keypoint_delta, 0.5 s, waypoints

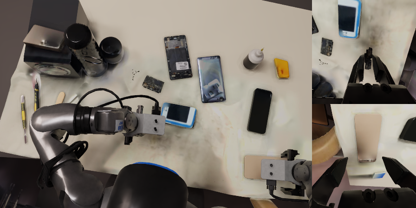R 347 897 -17, -4 100 -1, 9 1 100, 79. L -36 905 103, 30 95 -2, -9 1 -100, 17. Camera 965, 0 98 19, 100 0 0

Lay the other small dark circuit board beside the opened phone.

R500500500500500505500500496 L603498613510496513509496478
